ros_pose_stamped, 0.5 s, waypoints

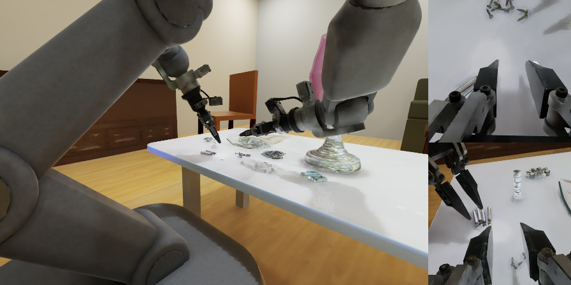R 250 -49 89, 0 94 -34, 100 0 0, 28. L 204 33 64, 40 -29 -87, -58 -81 0, 26. Camera -287 -452 217, 68 70 -23, 72 -70 0
right_pose: {position: {x: 0.2499, y: -0.0490, z: 0.0891}, orientation: {x: -0.581, y: -0.577, z: -0.406, w: 0.406}}
right_gripper: {position: 0.0285}
left_pose: {position: {x: 0.2045, y: 0.0331, z: 0.0637}, orientation: {x: 0.922, y: -0.294, z: 0.241, w: 0.079}}
left_gripper: {position: 0.0258}

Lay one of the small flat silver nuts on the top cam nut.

right_pose: {position: {x: 0.2511, y: -0.0489, z: 0.0895}, orientation: {x: -0.580, y: -0.578, z: -0.407, w: 0.406}}
right_gripper: {position: 0.0292}
left_pose: {position: {x: 0.1850, y: 0.0079, z: 0.0413}, orientation: {x: 0.941, y: -0.258, z: 0.212, w: 0.056}}
left_gripper: {position: 0.0237}
